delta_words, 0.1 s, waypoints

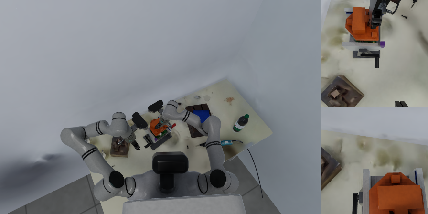R 15 1071 544, -16 97 19, 79 1 62, 22. L -119 964 372, 11 99 9, 62 0 -79, 4. Camera 1287, 1 84 54, 100 -2 0

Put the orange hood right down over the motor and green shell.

R down 3 tipaway 0 close 22 L left 1 tipaway 0 close 1
